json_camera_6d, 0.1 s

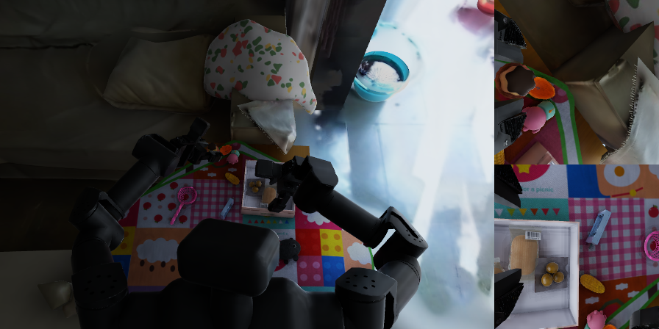R 75 104 1265, -37 38 85, 7 -90 43, 73. L -129 -58 1384, 40 -10 91, 76 59 -27, 44. Camera 1307, 1 -44 -90
{"right": {"position": [0.075, 0.104, 1.265], "rotation": [-0.924, -0.224, -0.309, 0.073, -0.899, 0.432], "gripper": 0.073}, "left": {"position": [-0.129, -0.058, 1.384], "rotation": [0.509, -0.802, -0.312, 0.760, 0.589, -0.274], "gripper": 0.044}}

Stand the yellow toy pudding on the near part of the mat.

{"right": {"position": [0.075, 0.104, 1.265], "rotation": [-0.925, -0.223, -0.309, 0.073, -0.899, 0.432], "gripper": 0.073}, "left": {"position": [-0.130, -0.062, 1.377], "rotation": [0.508, -0.802, -0.315, 0.761, 0.589, -0.272], "gripper": 0.000}}
